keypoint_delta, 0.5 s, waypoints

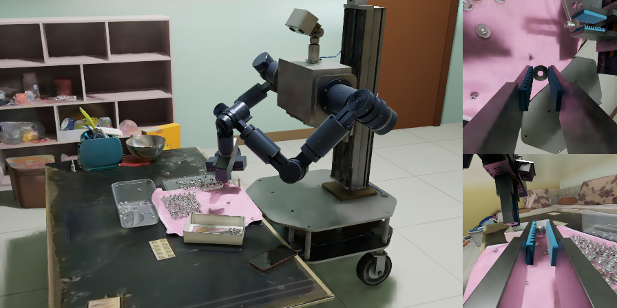R -48 734 1784, -23 -3 -97, -97 11 22, 12. L -12 729 1710, 3 88 48, 25 -47 84, 18. Camera 848, 0 34 94, 100 0 0

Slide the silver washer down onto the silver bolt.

R486482494546448510568444494 L528469465462452545485461565
